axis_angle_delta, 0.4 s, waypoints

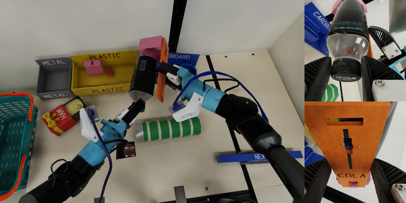R 411 -120 240, 72 63 -28, 5 36 93, 56. L 323 -29 226, 72 -68 -11, -21 -37 91, 39. Camera 114 -36 706, 41 -7 -91, -13 -99 2

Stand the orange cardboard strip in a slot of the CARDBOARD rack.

right position: 0.1 0.1 0.5; rotation: 0.24 -0.69 0.68 1.0; gripper: 1.6
left position: 4.5 6.1 -3.4; rotation: 0.03 0.71 0.71 15.8; gripper: 0.0
